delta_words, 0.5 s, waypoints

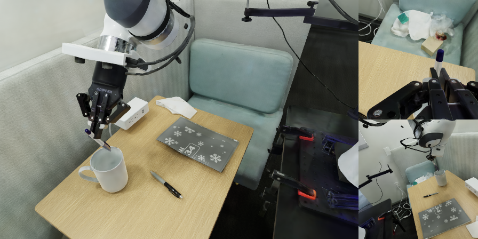R -195 356 346, -23 68 -70, -96 -4 27, 9. Camera 604, 0 67 74, 100 0 0

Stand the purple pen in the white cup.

R left 13 down 81 away 13 tipnear 3 cw 3 tipright 2 close 9
